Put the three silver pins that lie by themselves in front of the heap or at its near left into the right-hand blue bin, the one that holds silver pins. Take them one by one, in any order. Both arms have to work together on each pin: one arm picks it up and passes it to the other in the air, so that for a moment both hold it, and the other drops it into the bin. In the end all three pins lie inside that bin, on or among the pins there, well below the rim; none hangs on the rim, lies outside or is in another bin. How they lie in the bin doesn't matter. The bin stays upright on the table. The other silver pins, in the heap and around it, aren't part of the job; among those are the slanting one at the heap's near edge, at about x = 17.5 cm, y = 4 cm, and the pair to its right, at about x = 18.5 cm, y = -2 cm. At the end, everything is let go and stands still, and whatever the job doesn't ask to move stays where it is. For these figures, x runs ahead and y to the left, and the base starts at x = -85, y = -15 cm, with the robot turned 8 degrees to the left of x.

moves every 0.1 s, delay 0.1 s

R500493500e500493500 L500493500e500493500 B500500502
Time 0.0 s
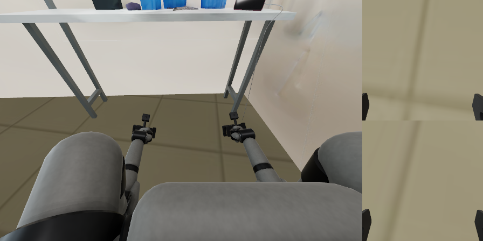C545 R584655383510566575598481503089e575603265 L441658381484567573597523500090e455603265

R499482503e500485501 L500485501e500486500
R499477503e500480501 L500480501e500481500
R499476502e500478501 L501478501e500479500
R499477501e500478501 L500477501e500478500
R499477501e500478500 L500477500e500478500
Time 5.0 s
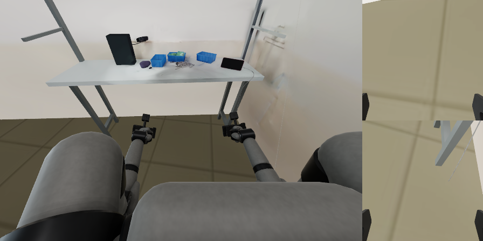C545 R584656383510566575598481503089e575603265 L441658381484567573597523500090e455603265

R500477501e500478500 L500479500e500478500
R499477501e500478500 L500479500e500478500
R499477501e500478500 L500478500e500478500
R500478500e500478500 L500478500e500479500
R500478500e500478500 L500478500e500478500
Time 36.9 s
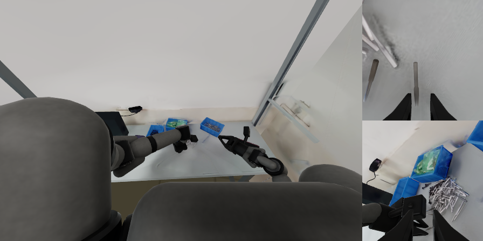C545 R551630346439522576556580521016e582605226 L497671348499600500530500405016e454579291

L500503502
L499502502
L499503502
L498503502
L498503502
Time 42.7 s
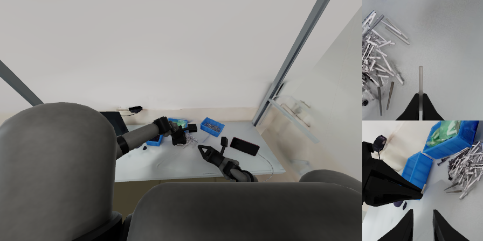C545 R522641338437522575554582521016e572607221 L507648348547588505512499401003e433575281

R488503514 L508493501502503490500
R495501513 L505496500501502493500
R498500510 L501499500501501496500
R500500506
R501500504 L498499502
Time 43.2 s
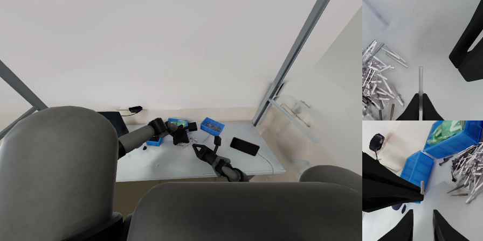C545 R517643342437522575554581522016e571609225 L511646348556583505508500400003e432576279

R502500503 L498499502
R502500503 L498499502
R502500503 L499499501
R502500503
R501499502
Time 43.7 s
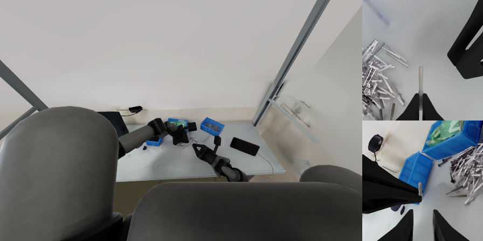C545 R518643342438522575555581521016e571609226 L510646348556582505508500400003e432576278

hold
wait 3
R499499502
R498498505
R496496511
R493495516
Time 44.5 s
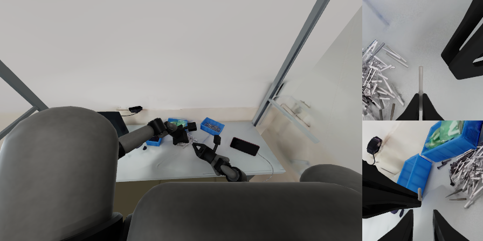C545 R517642344439522576555581521016e570609227 L510646348557582505508500400003e432576278

R492496516
R493498513
R495500507
R496500504
R498501501
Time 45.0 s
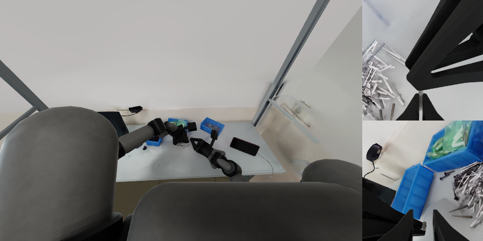C545 R515641351439521577555581521016e568610233 L510646348557582505508500400003e432576278

hold
R499501499
R499501499
hold
R500500499500500500495
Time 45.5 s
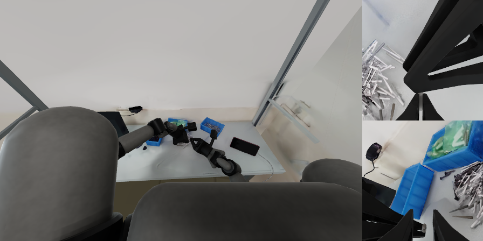C545 R515641351439522576555581521016e568610233 L510646348557582505508500400003e432576278

R500500500500500500495
R500500500500500500495
R500500500500500500495
R500499500500500500495
R500499500500500500495
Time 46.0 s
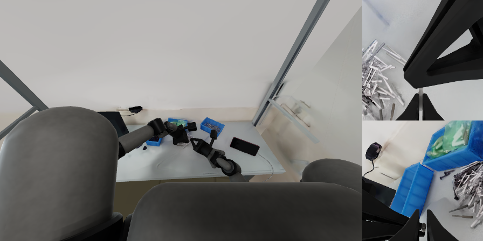C545 R515642351439522576555581521003e568610233 L510646348557582505508500400003e432576278

hold
hold
hold
R500499499500500500509
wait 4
L499500501500500500514
L499500501500500500510
R503499502498500499500 L496500500500500501505
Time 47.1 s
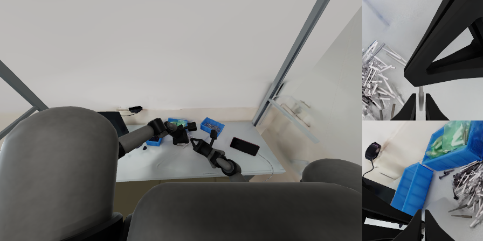C545 R515642351439522576555581521002e568610234 L510645348557582505508501400014e432576278

R506498503497500497500 L494500500
R517496513495500494500 L487502501499501505500
R528494523492500491500 L484502502499502509500
R538492537492501489500 L480506507500503514500
R539493543491500489500 L478512509500504516500
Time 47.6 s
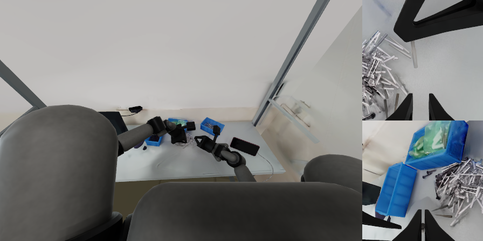C545 R524641358442539572565575512002e570609244 L505646350548588504505502400014e432574281

R542497549490500489500 L481517512499504517500
R540496552491500489500e500484560 L488516514499504516500
R539498554491501489500e498478563 L493516514499504516500
R536501553490501488500 L494518512500504517500
R533509548488500486500 L497518509500504516500
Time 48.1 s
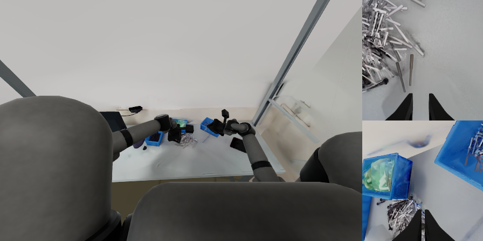C545 R545645381453564561579562497002e573599272 L496656356520598502498502400014e440571289

R531512545488500485500 L499517506499504514500
R520514533489499487500 L500514504499504512500
R507514524491499490500 L500511503499503511500
R498513516497499496500e476453539 L501511502500502507500
R494514509 L501513501500501503500
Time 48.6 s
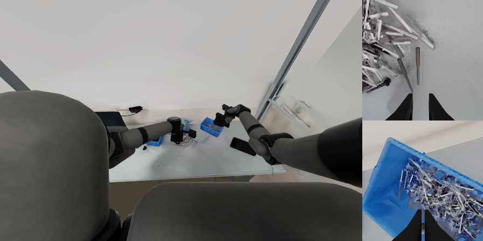C545 R558656394469583546590541486002e571578297 L495663359502600501493501400014e449572294

R494510506 L500511499
R496512503 L499511498
R496507501 L499507498
R493498504 L499504499
R493496505 L500503499
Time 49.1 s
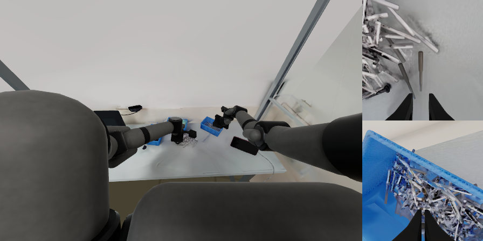C545 R557659394469584545590541486002e566571303 L495663359500600501493501400014e451572295

R497497504 L501502499
R498499502 L500502499
R497499502 L500502499
R499500502 L499502499
R501500501
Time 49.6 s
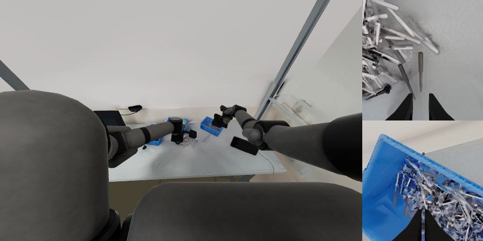C545 R556658395468583546590542487002e565571303 L495664359500600501492501400014e451572295

hold
hold
R503502500
R503501500
hold
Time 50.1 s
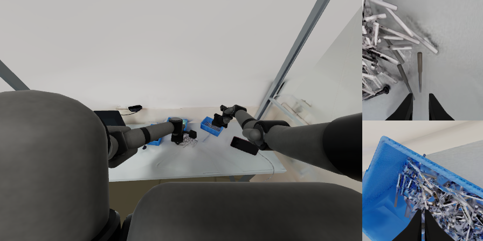C545 R556658395468583546590542487002e565571303 L495664359500600501492501400014e451572295

hold
hold
hold
hold
R501501500500500500515 L503504500
R500501500500500500515 L506506500
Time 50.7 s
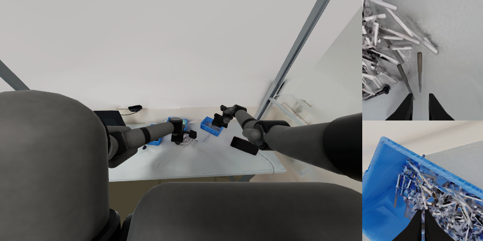C545 R556658395468583546590542487008e566571303 L495664359499600501492501400014e451572295

R500501500500500500508 L507509499
L505509498
L502507500
L501506501
L500506501
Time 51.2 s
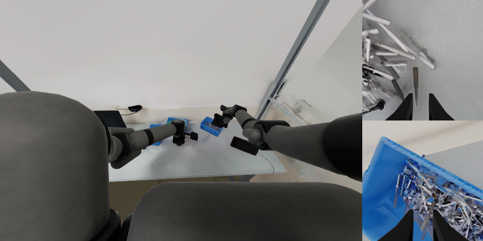C545 R556658395468583546590542487016e566571303 L497667358499600500492500400014e454574295

L501506501
L500505502
L500504503
L500504502
L500502502
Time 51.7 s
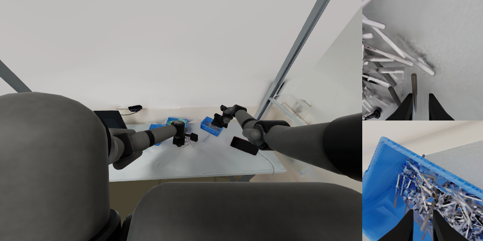C545 R556658395468583546590542487016e566571303 L497669358499600500491500400014e455574295

L500501502
L501501502
L501501502
L501501502
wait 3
L500501500500500500495
L499501500500500500495
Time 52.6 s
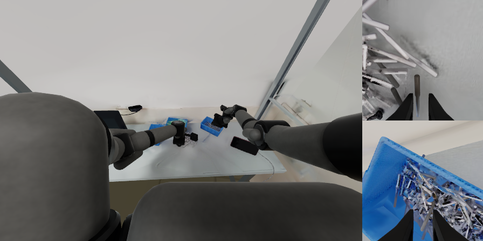C545 R556658395468583546590542487016e566571303 L498669358499600501492501400011e455575295

L499501500500500500495
L499501500500500500495
hold
hold
hold
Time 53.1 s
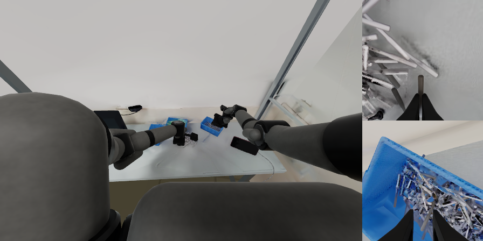C545 R556658395468583546590542487016e566572302 L498669358499600501492501400002e455575295

hold
L500501500500500500509
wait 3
R500496500 L500498500
R500490500 L500495499
R504480496504501503500 L501487499500499498500
R506475490508502507500 L501482498499499496500
R499485463509501511500 L501477498499497492500
R490491445511501513500 L501476497500496488500
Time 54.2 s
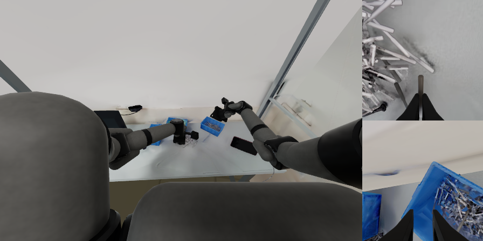C545 R552642397459571557585553494016e575583291 L500664358505600500492501400002e451573294

R478499433510500514500 L501477496500495486500
R475506431508501511500 L502480493500495485500
R473509434507502510500 L507483488499496484500
R471508436508502510500 L509483488499496484500
R469509441508500509500e484518432 L510485488500496485500
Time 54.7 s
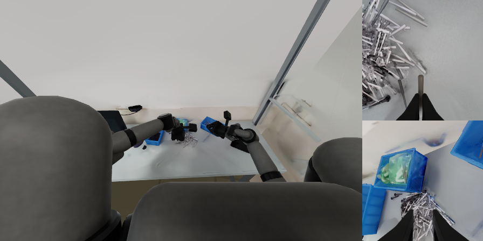C545 R539637368446547570571570507016e579605254 L503652355532595502501502400002e439573287

R467511443507499508500e482511437 L511487487500496486500
R469510454506501509500 L511490487499497488500
R470508462506500509500 L510491489499498490500
R477509475506500507500 L508492491500498492500
R480507484506500507500 L507494492500498493500
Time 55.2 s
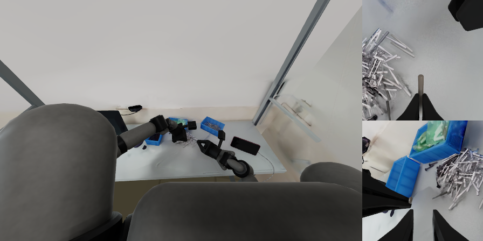C545 R523640345440528575559579518016e573609228 L509645351551586504507501400002e433575281

R486506495503501504500 L505497494500499496500
R492506501 L503498496500499497500
R496503502 L503498498
R500502501 L501499499
R501503501
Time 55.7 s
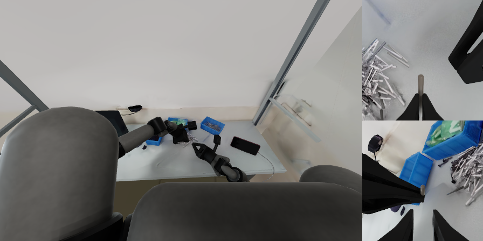C545 R517641342438522576555581522016e570609225 L510644349556582505509500400002e432576278

R501503501
R501503500
R501502500
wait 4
R499501503
R498500506
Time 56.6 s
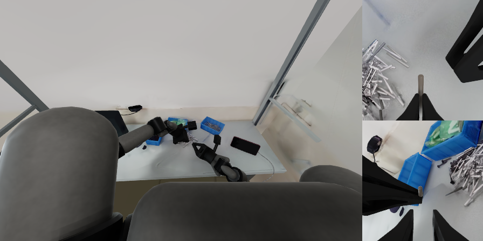C545 R517641343439522576555581521016e570609226 L511644348557582505509500400002e431576278

R496499511
R495498516
R494498516
R494500514
R495502508
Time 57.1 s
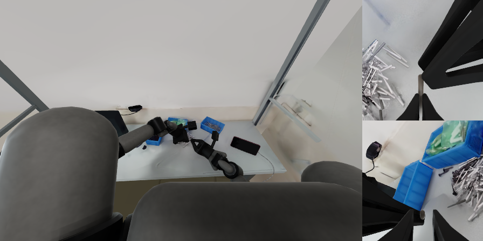C545 R515640349439521577555581521016e568610231 L511644348557582505509500400002e431576278

R497502505
R498502501
R498503500
R498503499
R499503499
R499502499
R499502499
hold
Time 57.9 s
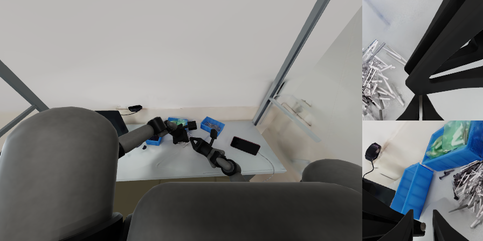C545 R514640351439522576555581521016e567610233 L511644348557582505509500400002e431576278

hold
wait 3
R500501500500500500495
R500501500500500500495
R500501500500500500495
R500501500500500500495
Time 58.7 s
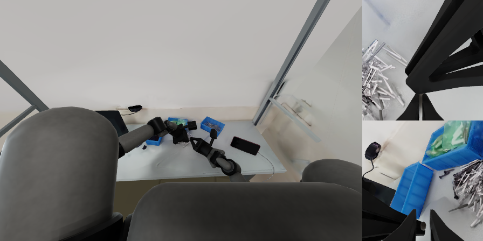C545 R514640351439522576555581521010e567610233 L511644348557582505509500400003e431576278

R500501500500500500495
R500501500500500500495
hold
hold
hold
R500501500500500500509
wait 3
L500501500500500500514
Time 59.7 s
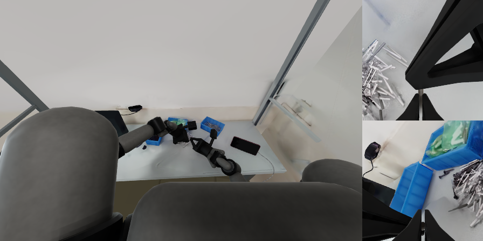C545 R514640351439522576555581521003e567610233 L511644348557582505509500400003e431576278

L500501500500501500514
R504500501499500498500 L497501500500500501509
R507500502497500497500 L494502499
R518497512494500494500 L487503500499499505500
R528494522492500491500 L483504503498498509500
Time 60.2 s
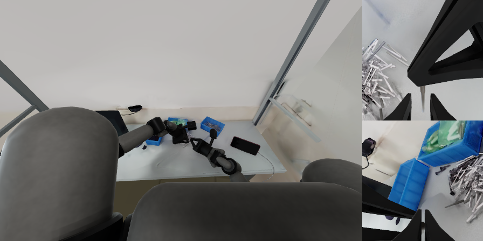C545 R516642351439530574558580516003e568610238 L509644348555583505510500400016e432575279

R538491537492500489500 L479507509498498513500
R540491544492500489500 L479512512497498515500
R543495549491501489500 L480518516497497516500
R540495550491500489500e499486559 L485518517497497516500
R540498552490500488500e497480563 L490519516497497516500
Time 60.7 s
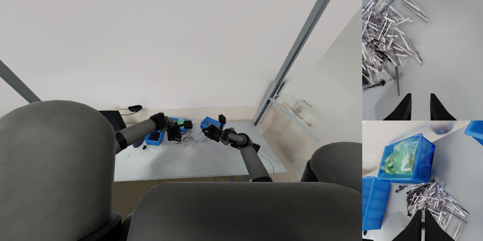C545 R537641371447554565573568503003e573604260 L497650356531595505515500401016e436572285

R538499554490501488500 L492520515497498516500
R534505549489501487500 L496519511497498515500
R533511545488500485500 L499518508497498515500
R522516532488500487500 L502516505497498512500
R510514523491499489500e484452547 L503513503498498510500
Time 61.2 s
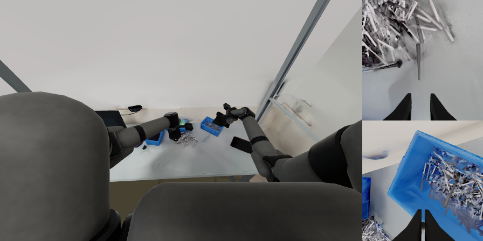C545 R555648391464578551587548488003e573589287 L493659361507600502520500402016e448572293

R498514515497499495500e482466531 L501513501499499507500
R494516509 L502515499
R499514504 L501513499
R499509502 L501510498
R496499506 L501505500
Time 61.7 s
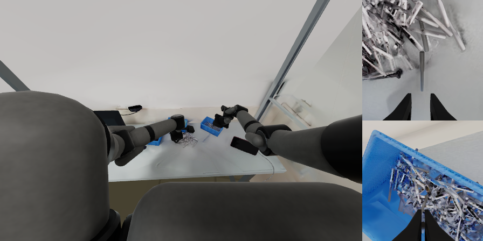C545 R557659393470584545590540485003e568573301 L493664361499600500521500402016e455573296

R495494507 L501502501
R497497504 L501502501
R498498503 L501502500
R499498503 L501502500
R501499502
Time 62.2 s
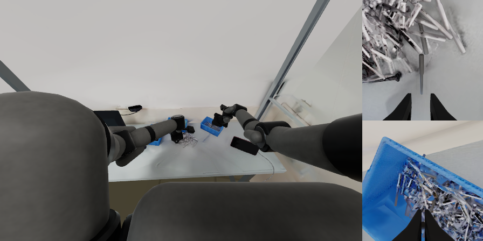C545 R556657395469583546590541487003e567571302 L493664362499600501521501402016e455573296

R502501501
R502501501
hold
hold
hold
R501501500500500500515 L500504500
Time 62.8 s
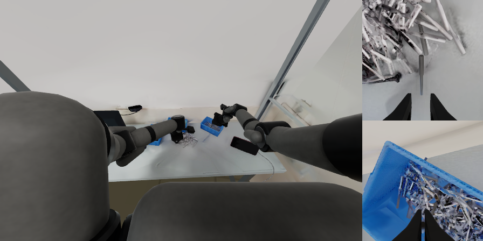C545 R556657396469583547590542487003e567571302 L493664362499600501521501402016e456574296

R500501500500500500514 L501506500
R499501501500500501508 L502508500
R499501500 L503508501
R497501499 L502504501
R497499501 L502503500
